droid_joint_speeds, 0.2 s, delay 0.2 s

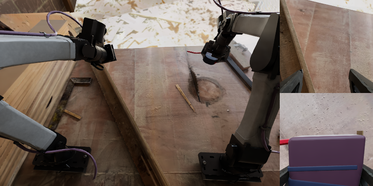R joints -4 127 105 -48 5 23, 508 -350 97, 33 -11 -94, -46 -89 -6, 70. L joints -20 90 59 -14 -12 -29, 414 186 171, 72 -4 -69, 15 -97 21, 56. Camera -82 -1 571, 59 4 -81, 5 -100 -2

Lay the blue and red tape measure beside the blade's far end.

[0.00, 0.05, -0.14, 0.20, 0.00, 0.02, 0.67, 0.01, 0.32, 0.29, -0.28, -0.23, -0.30, 0.43]
